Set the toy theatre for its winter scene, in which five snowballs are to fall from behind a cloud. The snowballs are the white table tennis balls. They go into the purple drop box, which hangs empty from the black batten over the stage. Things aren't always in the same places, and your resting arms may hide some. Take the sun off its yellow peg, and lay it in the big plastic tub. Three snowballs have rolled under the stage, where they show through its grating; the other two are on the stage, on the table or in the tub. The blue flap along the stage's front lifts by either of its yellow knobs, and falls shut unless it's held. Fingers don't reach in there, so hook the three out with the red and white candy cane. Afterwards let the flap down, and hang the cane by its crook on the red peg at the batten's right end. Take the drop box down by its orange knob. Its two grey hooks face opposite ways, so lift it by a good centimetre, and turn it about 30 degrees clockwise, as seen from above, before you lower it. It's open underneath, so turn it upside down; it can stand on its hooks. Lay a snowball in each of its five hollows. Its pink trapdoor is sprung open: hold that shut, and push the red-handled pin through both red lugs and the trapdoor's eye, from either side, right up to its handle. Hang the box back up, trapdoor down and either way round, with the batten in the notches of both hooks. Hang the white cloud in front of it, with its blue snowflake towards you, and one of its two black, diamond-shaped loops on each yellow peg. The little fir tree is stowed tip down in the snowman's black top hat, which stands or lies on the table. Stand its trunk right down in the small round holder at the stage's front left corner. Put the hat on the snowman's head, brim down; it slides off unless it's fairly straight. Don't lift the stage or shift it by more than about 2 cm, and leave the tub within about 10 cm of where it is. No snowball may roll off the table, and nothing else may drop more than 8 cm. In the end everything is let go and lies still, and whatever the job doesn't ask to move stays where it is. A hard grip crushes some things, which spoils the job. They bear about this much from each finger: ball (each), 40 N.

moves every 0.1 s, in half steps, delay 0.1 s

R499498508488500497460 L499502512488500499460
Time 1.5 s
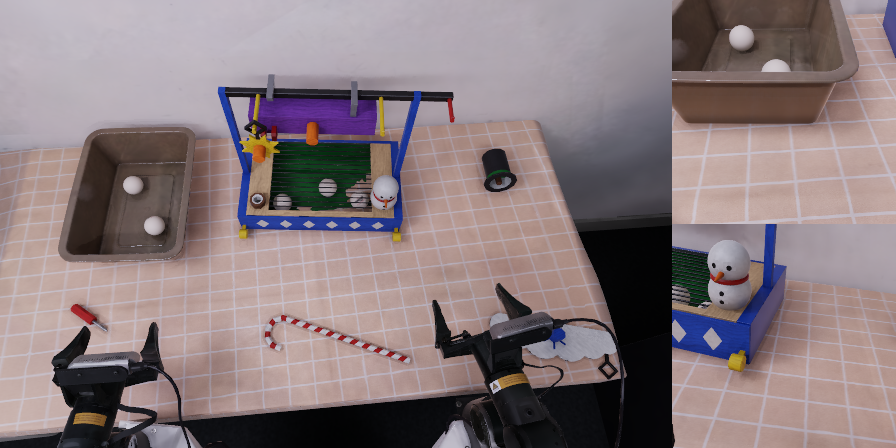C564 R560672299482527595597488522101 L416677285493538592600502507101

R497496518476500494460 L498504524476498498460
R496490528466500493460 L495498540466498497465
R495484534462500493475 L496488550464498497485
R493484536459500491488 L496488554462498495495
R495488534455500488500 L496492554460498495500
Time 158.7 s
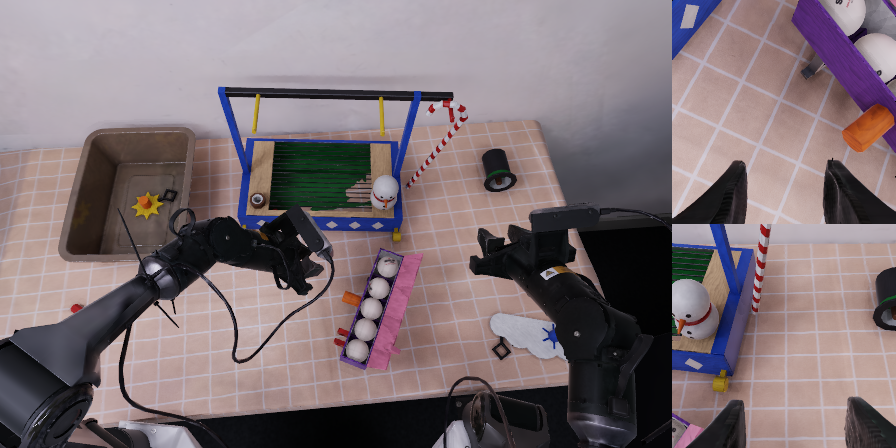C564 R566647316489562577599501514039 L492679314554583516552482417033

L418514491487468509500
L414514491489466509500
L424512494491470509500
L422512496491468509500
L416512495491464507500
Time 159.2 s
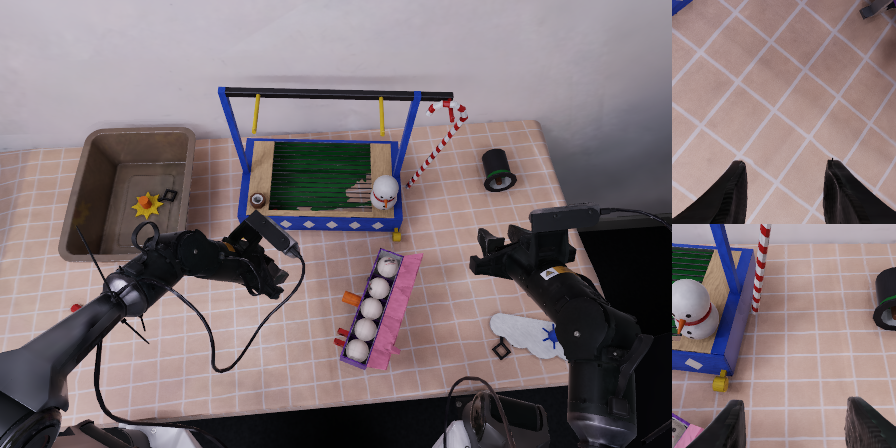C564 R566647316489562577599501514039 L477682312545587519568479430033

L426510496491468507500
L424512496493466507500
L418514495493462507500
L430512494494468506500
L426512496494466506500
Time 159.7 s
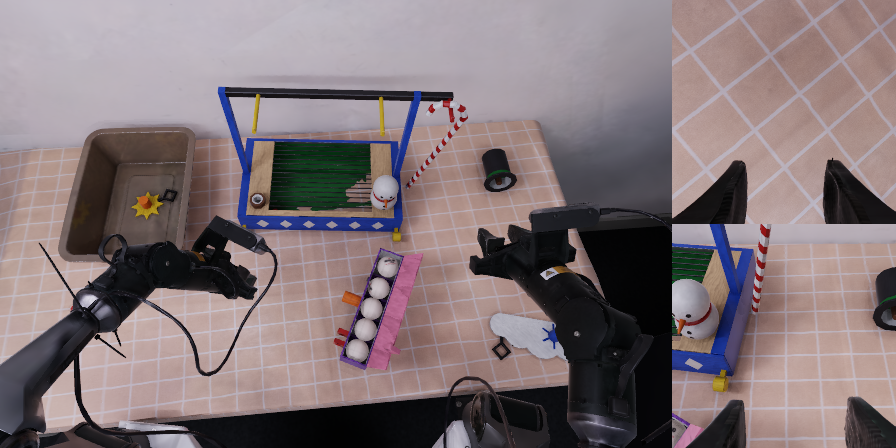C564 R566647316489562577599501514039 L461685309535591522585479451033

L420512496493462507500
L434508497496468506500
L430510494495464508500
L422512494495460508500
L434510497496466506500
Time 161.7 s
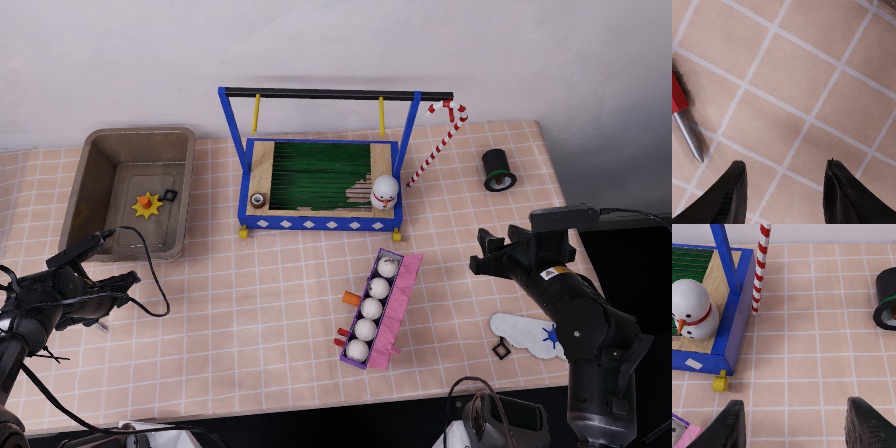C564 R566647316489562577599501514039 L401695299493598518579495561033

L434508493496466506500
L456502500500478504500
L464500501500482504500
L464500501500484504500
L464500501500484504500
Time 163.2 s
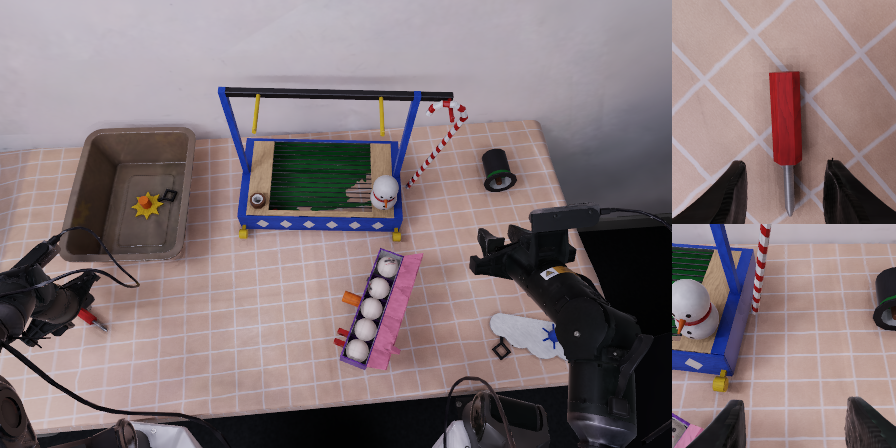C564 R566647316489562577599501514039 L386698295485598509556501583033

L492498505
L492498505
L494498504
L496498502
hold
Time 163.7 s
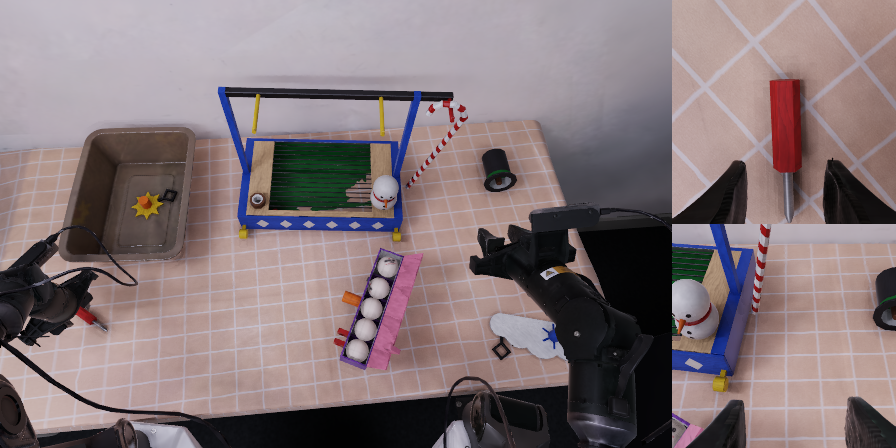C564 R566647316489562577599501514039 L385698296485598510556500583033

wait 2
L496520502498498502500
L492536505498496502500
L492540505500494500500
L494538502
L498534498
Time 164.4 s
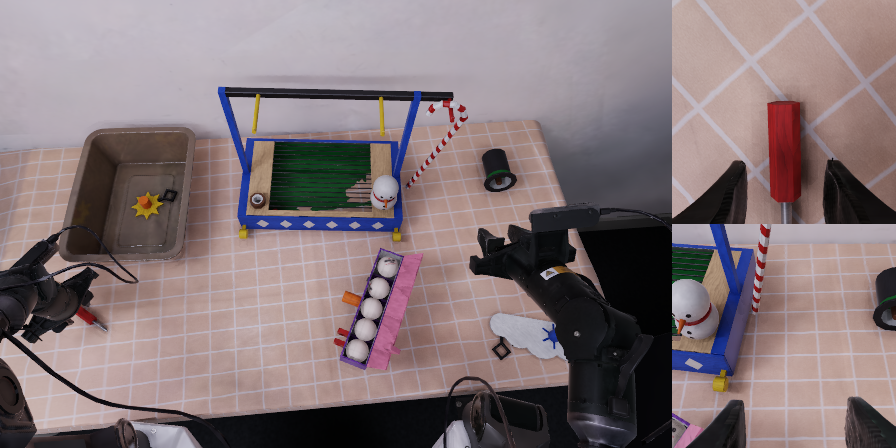C564 R566647316489562577599501514039 L383701297483598510555501584033

L498532494
L501528492
L501524492498496500500
L503524490
L503524492
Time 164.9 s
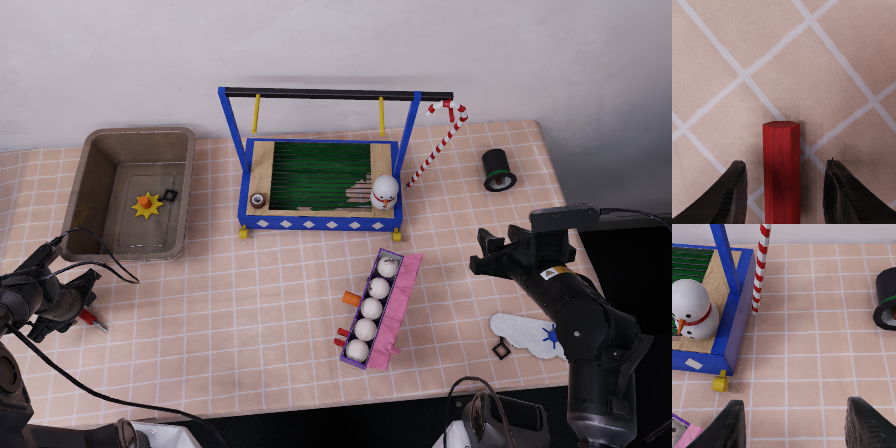C564 R566647316489562577599501514039 L382707299483598510554501584033

L505524492
L505518490
L507512489
L507508489
L507506489
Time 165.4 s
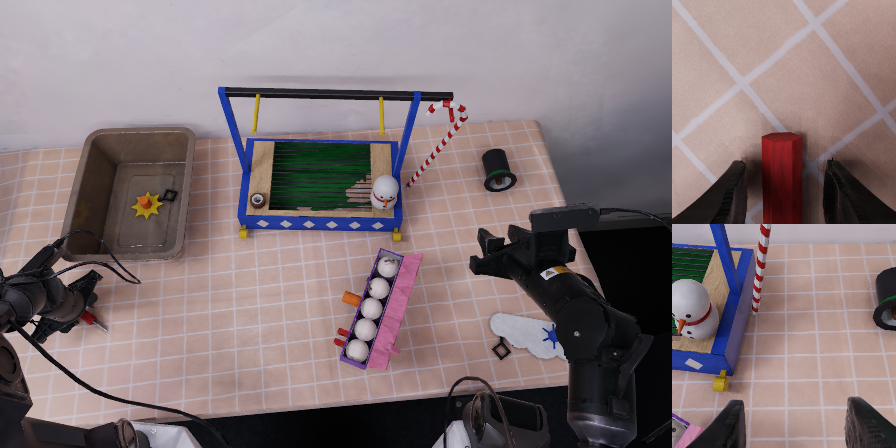C564 R566647316489562577599501514039 L381709299482598510553501585033

L507506489496498498468
L507506489496498498468
L507506491496498498483
L507506491496500498485
L505506490496500498485
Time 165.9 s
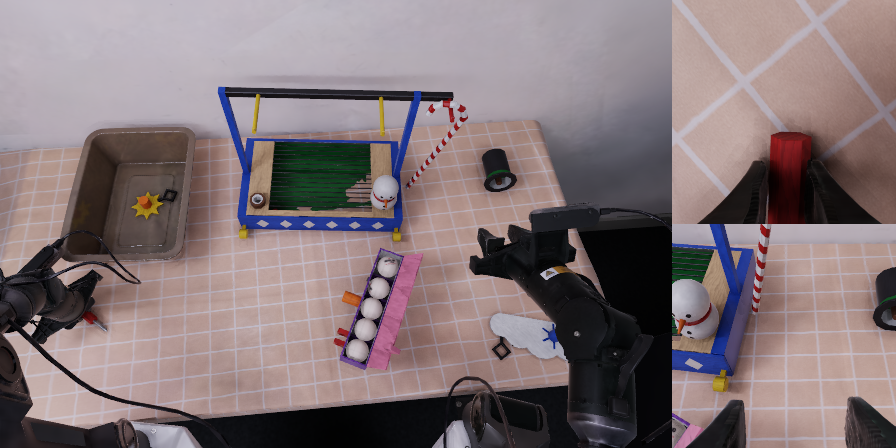C564 R566647316489562577599501514039 L381709299482598510553500585016

L505506490496500498485
L505504490
L505504492
L505504492
L502504494
L502504494
L502502494
L502502496
L502502496
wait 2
L504464496
L506426496
L518412495498514502490
L521404514504530506490
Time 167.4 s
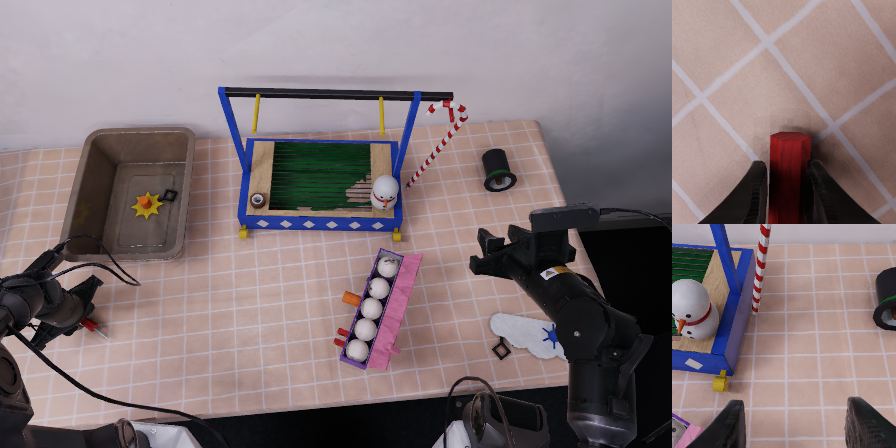C564 R566647316489562577599501514039 L383707295485599505552504585016

L524430522505544508490
L528454522505550510490
L530470522505552510490
L533478519503552510490
L533482517503552510490
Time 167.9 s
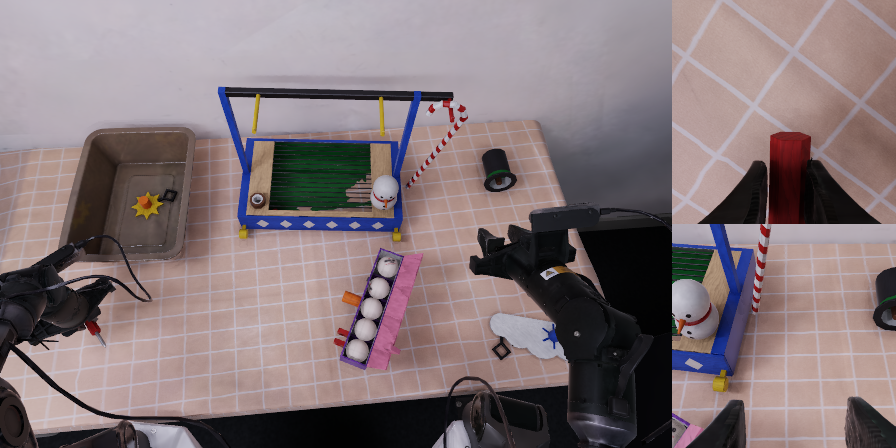C564 R566647316489562577599501514039 L391698292486599503575508566016

L533482517503552510490
L531482517503554510490
L531482517505554508490
L531482517505554508490
L531482519505552508490
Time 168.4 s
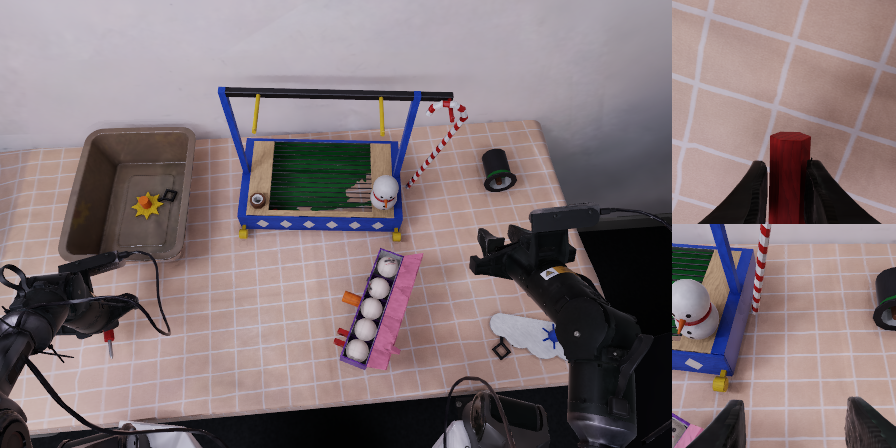C564 R566647316489562577599501514039 L400699290486599503593512535016

L533482519505552508490
L533484519505552508490
L533484519507554509490
L533484519507554509490
L533482519507554507490
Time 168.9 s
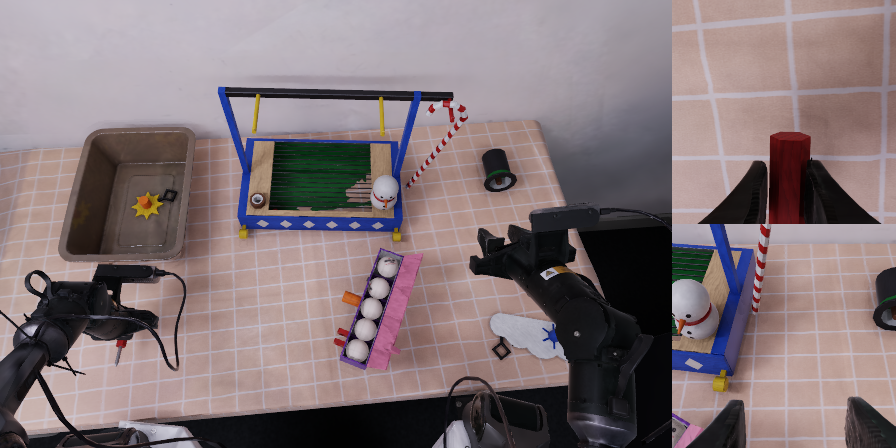C564 R566647316489562577599501514039 L407700289486599503599514504016

L532482521507554507490
L534484521507554507490
L537484519507552507490
L537484519507552507490
L537484519508552505490
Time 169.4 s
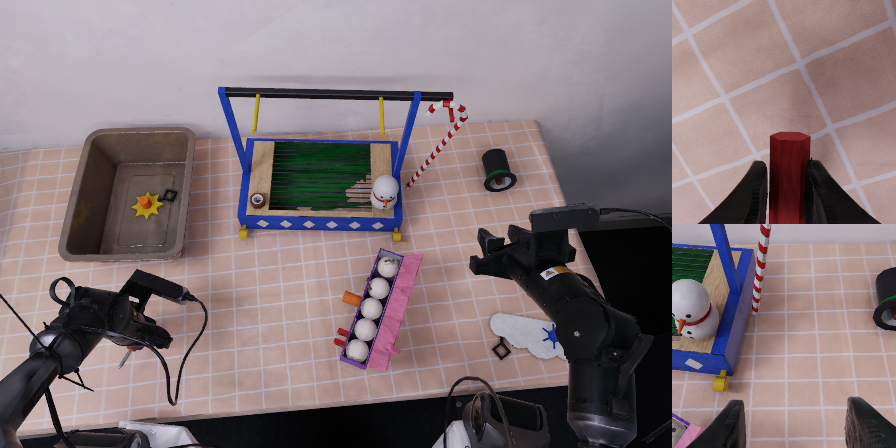C564 R566647316489562577599501514039 L414700287485599505593516468016

L537484519508554505490
L537484519508554505490
L539484519508554505490
L541484519508554505490
L541484519508552505490
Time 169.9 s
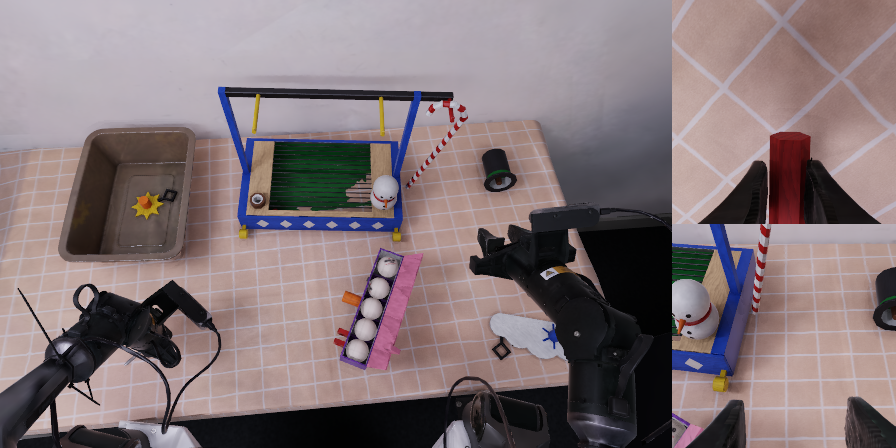C564 R566647316489562577599501514039 L422701286485599507573516434016

L541484517508552503490
L543484517508552503490
L543484517508554503490
L545484518508554503490
L545484518508554503490
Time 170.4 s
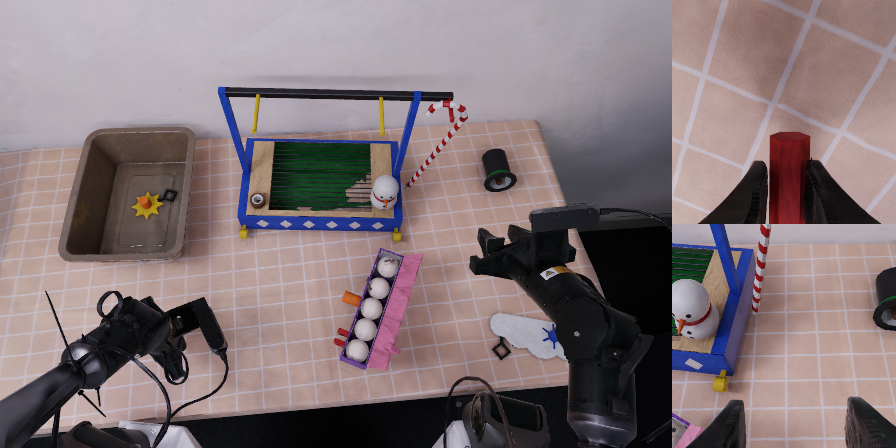C564 R566647316489562577599501514039 L429701285485598509545515412016

L547484518508554501490
L549484518508552501490
L551484518508552501490
L553484518508552501490
L553484520508554501490
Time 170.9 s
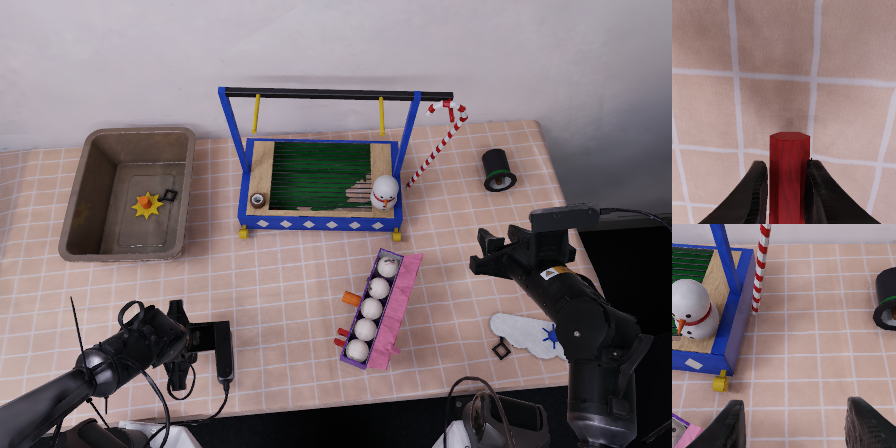C564 R566647316489562577599501514039 L436701283486598511511513401016

L557484521508554501490
L559482521508554501490
L561482521508554499490
L561482519508554499490
L561482517508554499490
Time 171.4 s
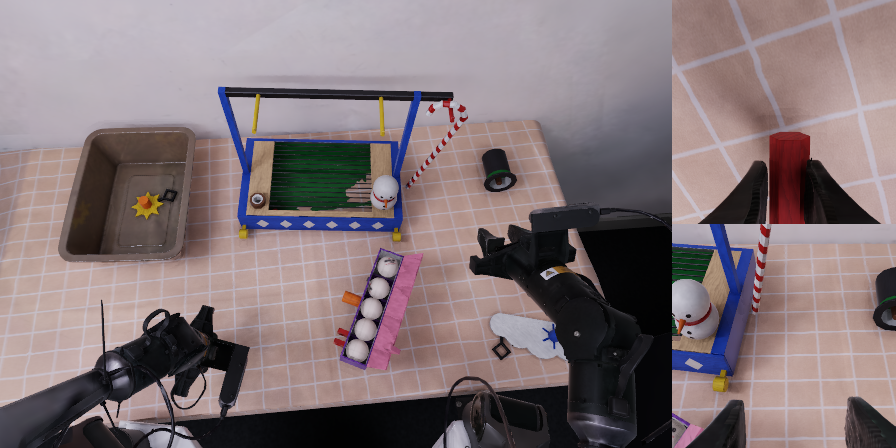C564 R566647316489562577599501514039 L444702281487598513474510404016

L565482517508552499490
L565482517508552499490
L567482515508554499490
L567482513508554499490
L569482514508554499490
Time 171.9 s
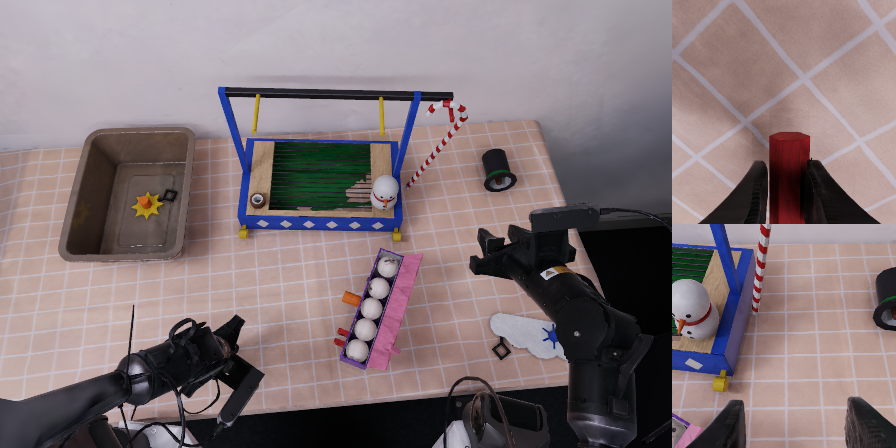C564 R566647316489562577599501514039 L452702280489598515445507417016

L569482512508554497490
L571482512508554497490
L571482510508554497490
L575482510508554497490
L576482508508552497490
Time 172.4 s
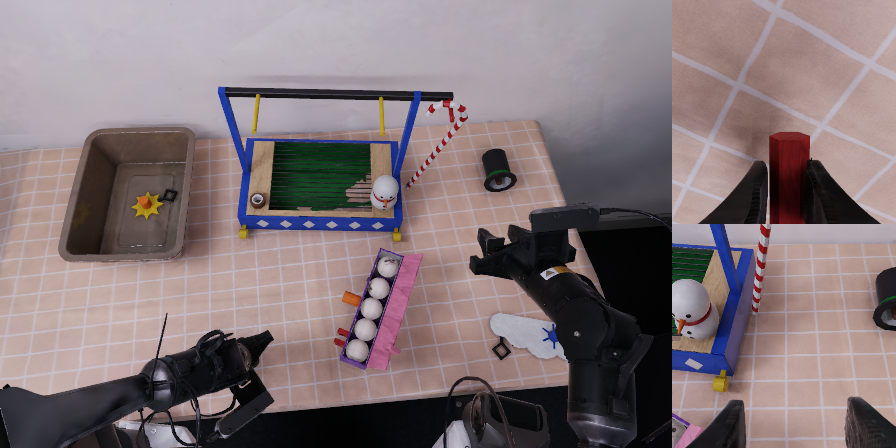C564 R566647316489562577599501514039 L461702277491598518419503442016

L576482506508554497490
L576482506506554496490
L576482506506552496490
L574480506508548495490
L562480507508536495490
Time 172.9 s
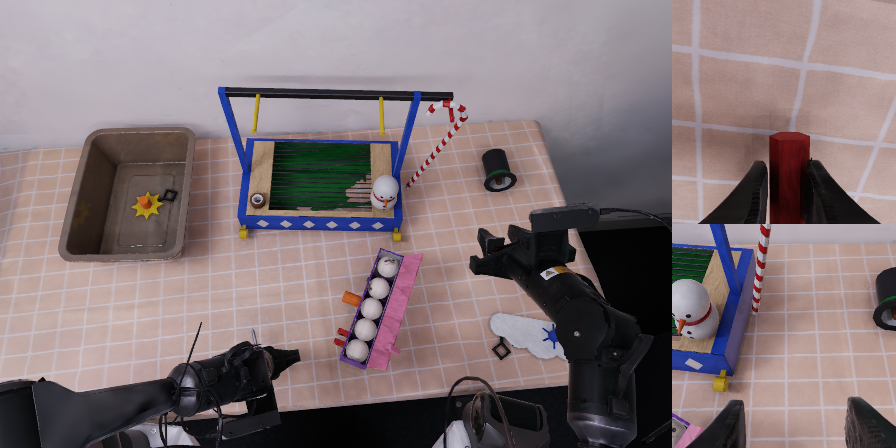C564 R566647316489562577599501514039 L471703275494598520403499474016

L549490510507524493490
L543496511507516491490
L541500513507512491490
L543500513507510487490
L543500513507510487490
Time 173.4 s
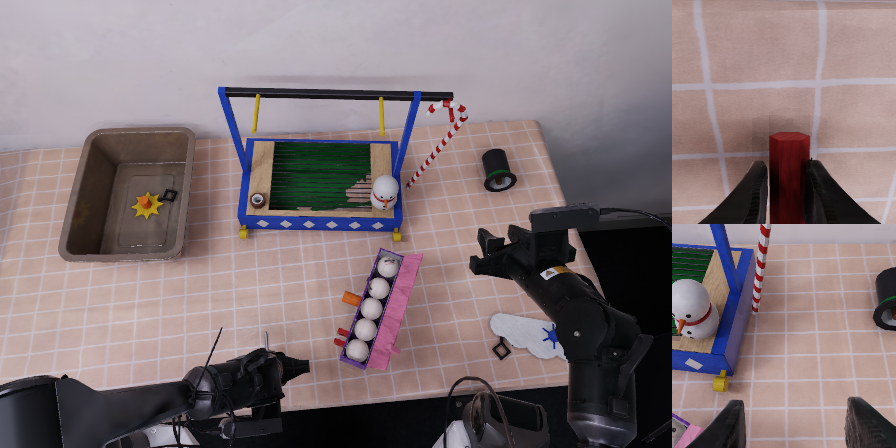C564 R566647316489562577599501514039 L475705274494598520401496489016

L543500511507510487490
L539502511507510489490
L535498511507508489490
L533492511505506488490
L533490511505506488490
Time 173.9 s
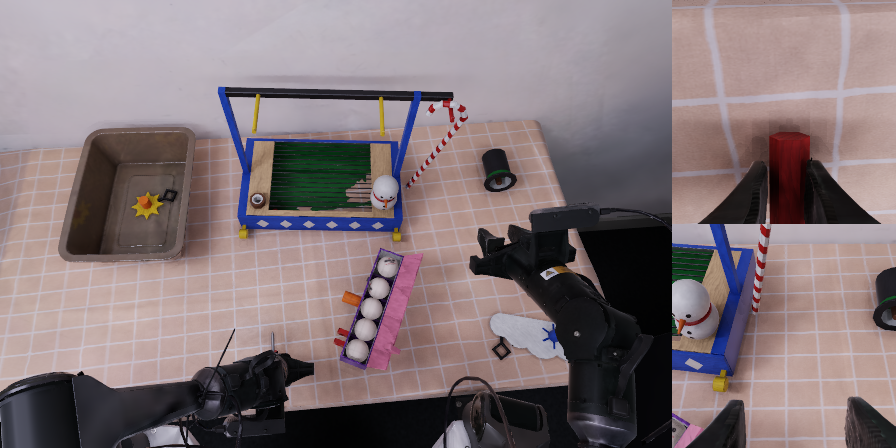C564 R566647316489562577599501514039 L477707274495598521400497493016

L531490511505506488490
L531488511505504488490
L531490511505504488490
L529490510505504488490
L525490508505502490490
L516492505
L508494503
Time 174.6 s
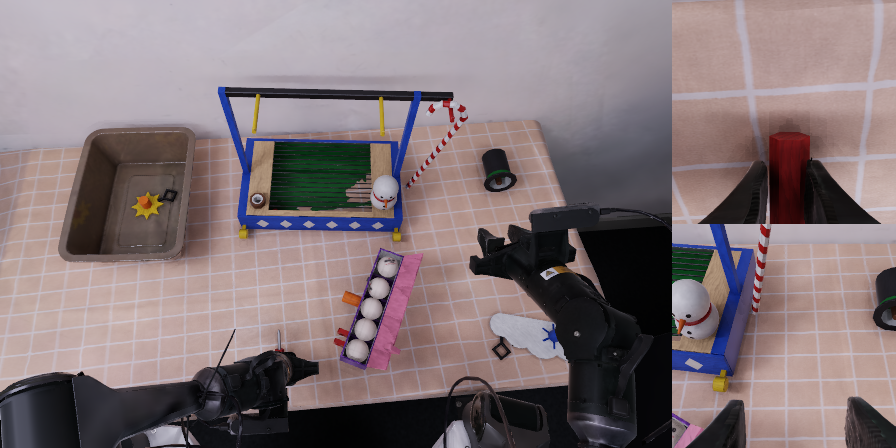C564 R566647316489562577599501514039 L480707275500597523400501495016

L502496502
hold
hold
L500504500
L500510500
L500516500
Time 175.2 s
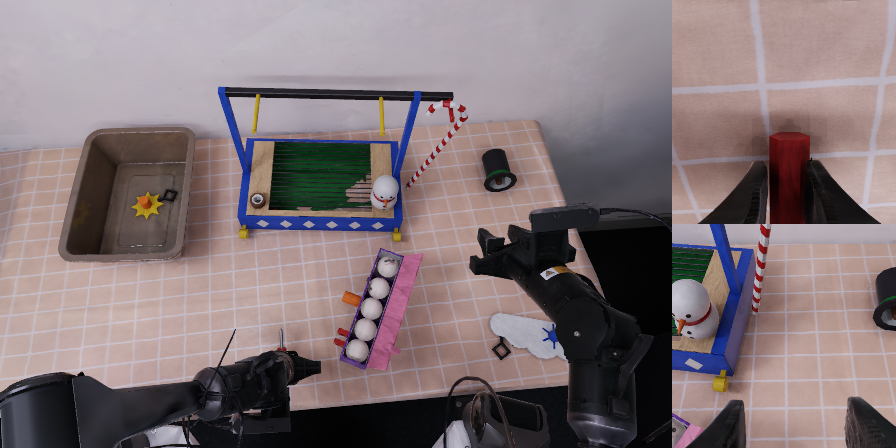C564 R566647316489562577599501514039 L481706275501597524400502495016

L498520500
L496520498
L494516498
L492516495
L492516495498502502519
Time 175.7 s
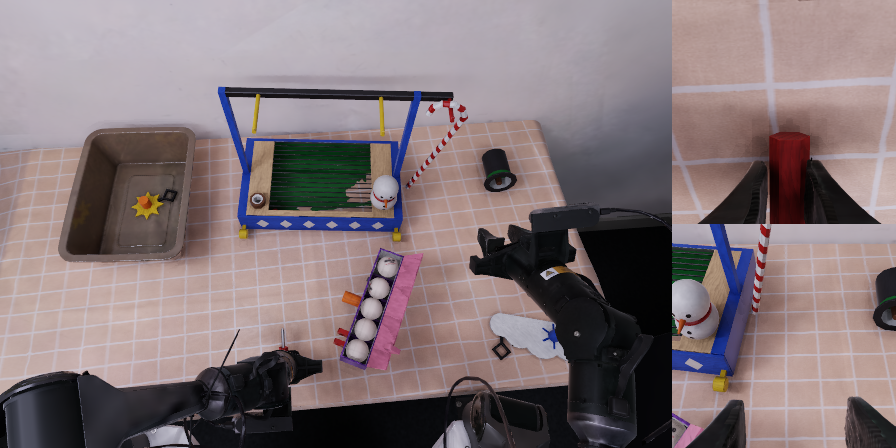C564 R566647316489562577599501514039 L482707276501597525400503495016

L492516495498502502519
L492516495498502504514
L490508497
L492502499
L494500500
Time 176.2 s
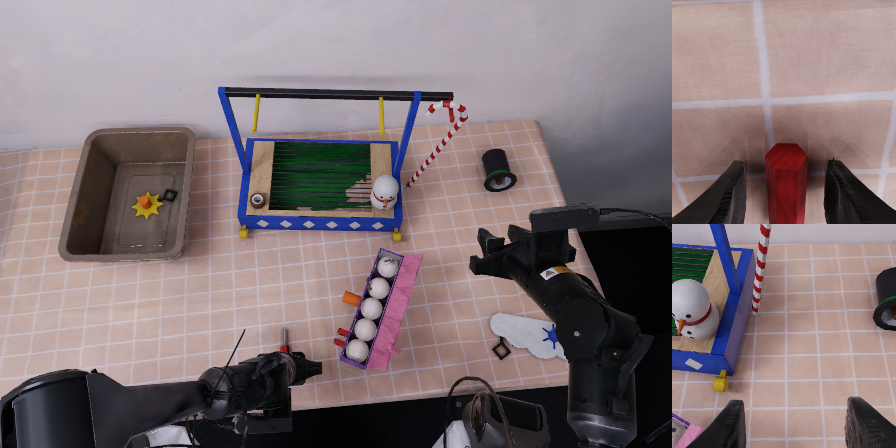C564 R566647316489562577599501514039 L482709275501597524400502495034

hold
hold
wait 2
R488518497494492498461 L500470498496494498500
R477536492488482497461 L500440494494490496500
R479534490488484495476 L502442494494492496500
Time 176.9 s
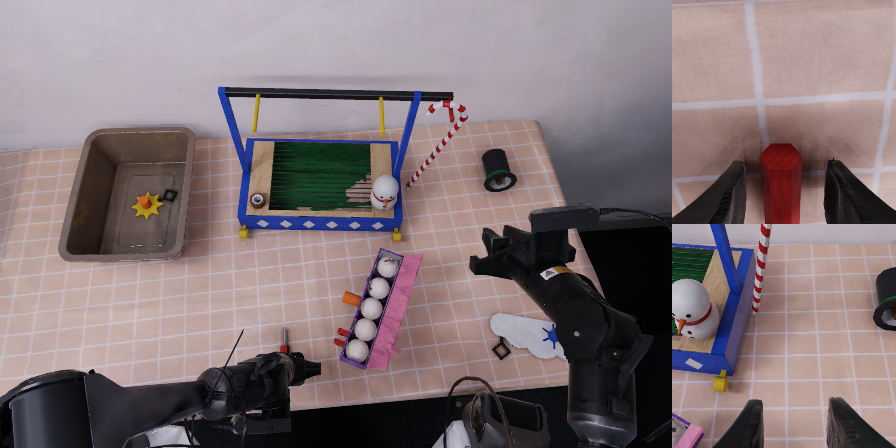C564 R565647316488563577599500515014 L481708275501597523400502495034

R469548483484474495500 L510456505487482491513
R460560479481468492500 L515470515479472486513
R450572474477460490500 L518472522475466482505
R446574472475460490500 L520474524474464480500
R446574472475460490500 L520476524474464478500
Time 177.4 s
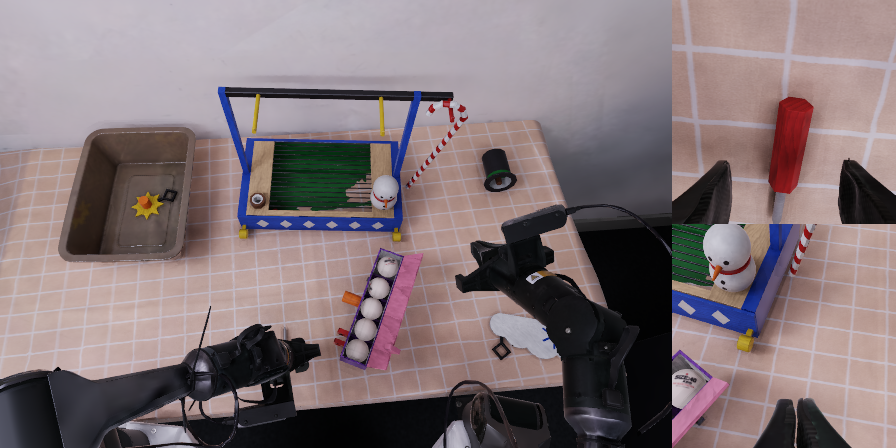C564 R559656313478570568594496534000 L482701278505599513403507479046

R448574472475460490500 L522476522472464480500
R452576470475460486500 L522478522472464480500
R454576468475458486500 L522478522472464480500
R454574468477458486500 L522478522472464480500
R456572468477458486500 L522478522472466480500
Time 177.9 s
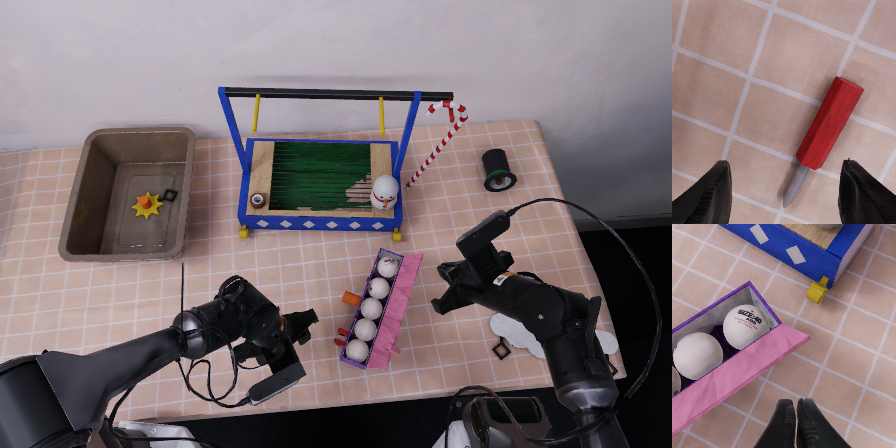C564 R548668308467581549581497558000 L484697283517599498413514452046

R470550478485472491500 L524478522472466480500
R487530487491486493500 L526476524470464478500
R498516494496494496500 L532474529470464478500
R502512498 L537474533472464478500
R500512498 L547474540472466478500
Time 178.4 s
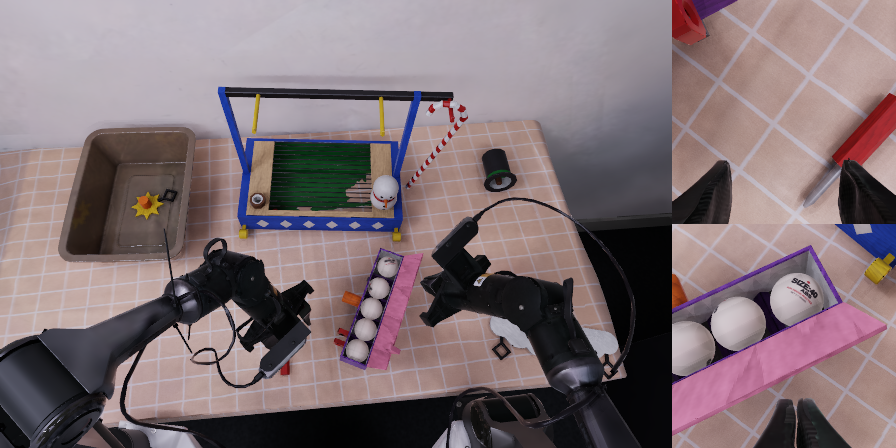C564 R543675305464585538572499570000 L487694289532594486430513429046

R500512498 L553472544472466478500
R500508498 L558472549472466478500
R502506498 L556472547474468480500
L549476538477474482500
L542478531483480485500
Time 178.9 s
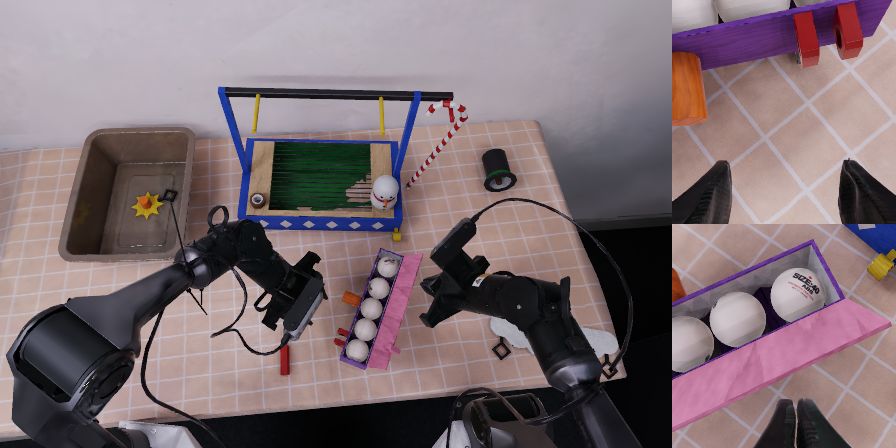C564 R544676305465586537571499570000 L496692299547586480449508414046

L536480527485484487500
L532482523487486489500
L528482520489488491500
L525484516491490493500
L523484514493490493500
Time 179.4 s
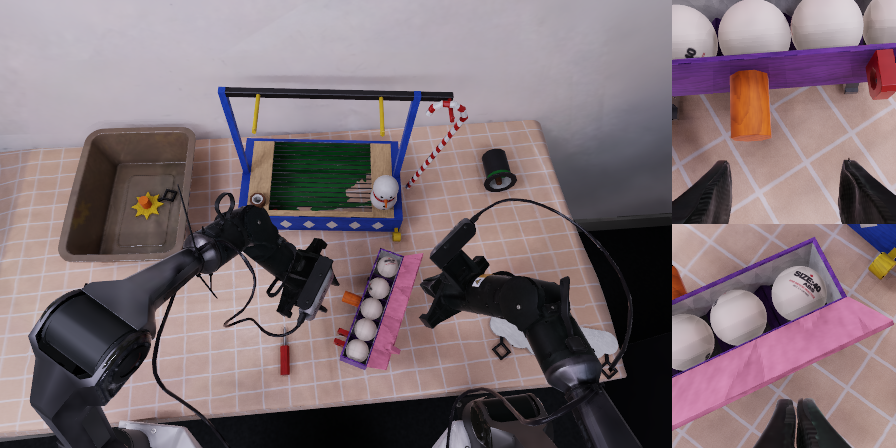C564 R544676305465586537571499571000 L501691304554582479458504409046

L523484514493492493500
L523484514493492491500
L521484514493492491500
L515484509493494493500
L512486505494496496500
